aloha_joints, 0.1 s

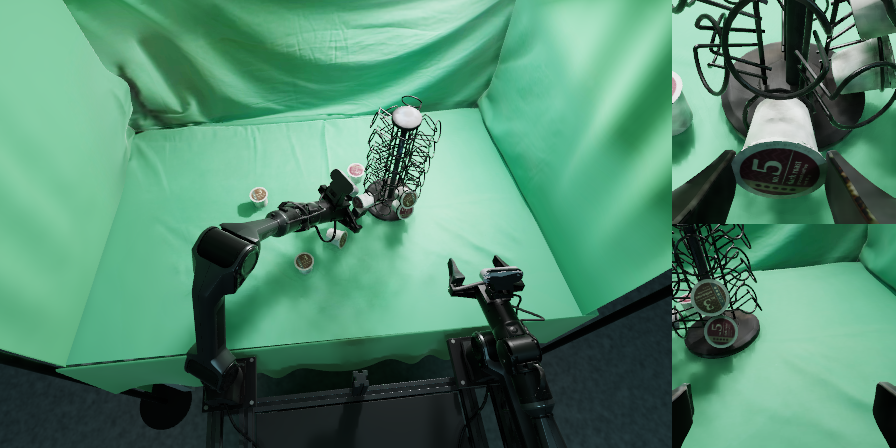R joints 4 0 1 -3 20 7, 176 -286 151, 95 6 -30, 3 -100 -9, 100. L joints -32 117 -68 67 -21 -48, 400 -44 74, 44 -71 -55, -85 -53 0, 48. Camera -163 46 991, 48 -3 -87, -8 -100 -1
[-0.560, 2.039, -1.179, 1.177, -0.375, -0.846, 0.48, 0.073, 0.000, 0.021, -0.046, 0.348, 0.127, 1.00]

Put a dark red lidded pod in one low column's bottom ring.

[-0.571, 2.036, -1.178, 1.183, -0.374, -0.855, 0.43, 0.073, 0.000, 0.021, -0.046, 0.348, 0.127, 1.00]
